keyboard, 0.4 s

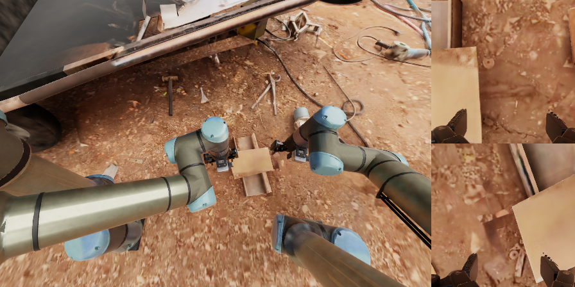R 298 667 253, -11 99 1, -97 -11 23, 72. L 16 666 220, 9 100 1, -98 9 -16, 88. Camera 759, -2 90 43, 100 2 0

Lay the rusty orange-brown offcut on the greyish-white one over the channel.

R> d109 f1 w12 k2 e38 l4 x1 L> a114 r1 s6 e5 j1
